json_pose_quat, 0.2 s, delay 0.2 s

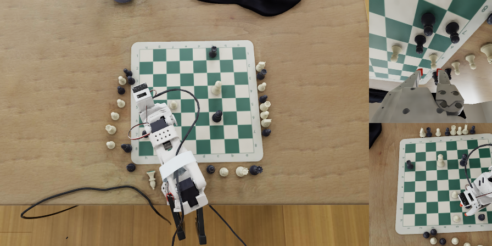R 178 72 61, 48 18 -86, -32 95 2, 23. Camera 1 0 715, 20 -2 -98, -7 -100 1
{"arm": {"position": [0.178, 0.072, 0.061], "rotation": [0.262, -0.156, 0.951, 0.051], "gripper": 0.023}}

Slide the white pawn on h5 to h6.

{"arm": {"position": [0.186, 0.079, 0.064], "rotation": [0.269, -0.166, 0.947, 0.055], "gripper": 0.024}}
